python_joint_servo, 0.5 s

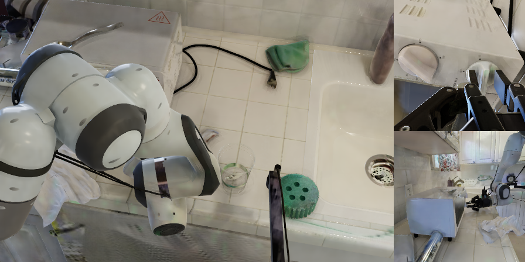R joints -35 38 6 -133 123 101 83, 592 -86 63, 90 43 -7, 3 -22 -98, 26. Camera -229 -458 1151, 58 18 -79, 30 -95 0
arm.servo_j([-0.603, 0.658, 0.100, -2.325, 2.144, 1.764, 1.455])
arm.gripper.move(0.026)

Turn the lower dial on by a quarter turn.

arm.servo_j([-0.616, 0.466, 0.088, -2.503, 2.145, 1.819, 1.275])
arm.gripper.move(0.049)
